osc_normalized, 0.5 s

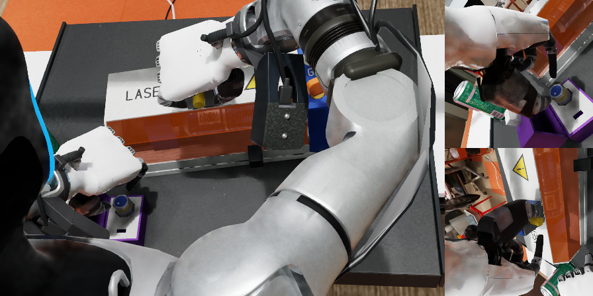R 348 -22 159, 30 12 -95, -17 98 7, 34, tips 11 78 184, 0 128 183, -11 83 117, -28 85 117, -46 87 119. L 263 101 62, 12 19 -97, -77 63 3, 32, tips 6 -79 184, -4 -128 181, -16 -83 118, -33 -83 117, -51 -87 118. Camera -117 -199 740, 55 19 -81, 11 -98 -16

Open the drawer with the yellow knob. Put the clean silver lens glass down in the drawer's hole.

[0.019, 0.011, -0.034, -0.016, 0.001, 0.029, 0.34, 0.000, 0.000, 0.000, 0.000, 0.000, 0.000, 0.000, 0.000, 0.000, 0.000, 0.000, 0.000, 0.000, 0.000, 0.000, -0.001, 0.002, -0.001, 0.000, 0.000, 0.000, 0.23, 0.000, 0.000, 0.000, 0.000, 0.000, 0.000, 0.000, 0.000, 0.000, 0.000, 0.000, 0.000, 0.000, 0.000, 0.000]
